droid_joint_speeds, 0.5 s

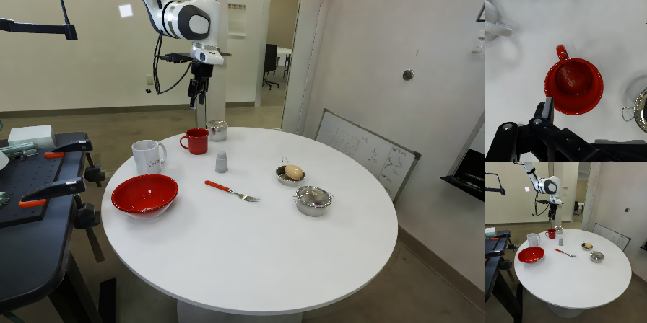R joints 11 36 12 -106 -5 135 60, 554 255 176, -17 4 -98, 58 81 -7, 89. Camera 327 -602 440, 39 78 -49, 90 -42 5

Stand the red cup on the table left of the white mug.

done
